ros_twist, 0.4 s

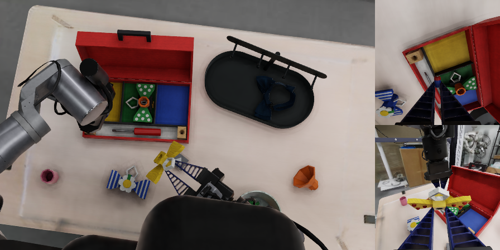R 230 60 191, 50 86 -8, 86 -50 0, 22. L 350 242 92, 9 0 -100, 97 -24 8, 11. Camera 137 10 1222, 18 2 -98, 14 -99 0

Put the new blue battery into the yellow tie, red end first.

right_twist: {linear: {x: 0.001, y: 0.000, z: 0.000}, angular: {x: 0.00, y: 0.00, z: -0.01}}
right_gripper: {position: 0.000}
left_twist: {linear: {x: -0.029, y: -0.037, z: 0.040}, angular: {x: -0.43, y: 0.08, z: 0.54}}
left_gripper: {position: 0.000}
